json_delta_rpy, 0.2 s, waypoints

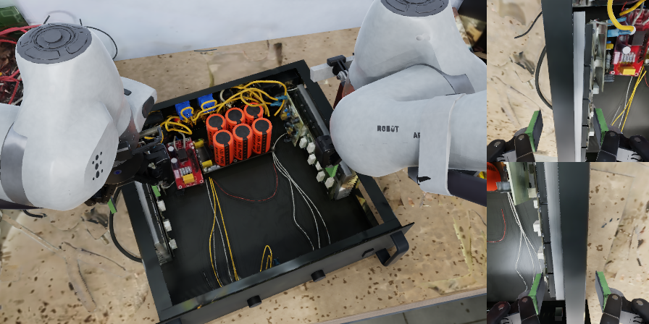R 538 -217 101, -1 0 -100, 19 -98 0, 66. L 535 146 112, -1 0 -100, 20 -98 0, 65. Camera 204 30 771, 48 -9 -87, -19 -98 0

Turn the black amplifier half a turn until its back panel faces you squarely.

{"right": {"position": {"x": 0.2, "y": 0.1, "z": 0.3}, "rotation": {"roll": 0.0, "pitch": -0.1, "yaw": 0.0}, "grip": 0.30}, "left": {"position": {"x": -0.2, "y": 0.1, "z": 0.9}, "rotation": {"roll": 0.3, "pitch": 0.2, "yaw": -0.5}, "grip": 0.30}}
